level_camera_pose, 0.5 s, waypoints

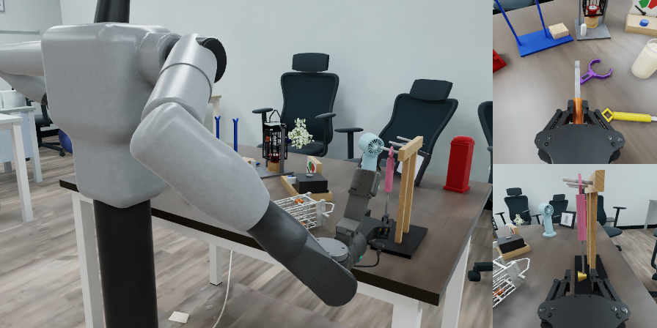R 268 327 811, 56 0 83, 83 4 -56, 31. L -243 344 1352, 79 46 41, 44 5 -90, 14. Camera 417, 0 26 97, 100 0 0
R567582453556500583583504444031 L439586588579546541544505410014

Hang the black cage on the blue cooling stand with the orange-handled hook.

R567582453556500583583504444032 L482561596577549542546504411000
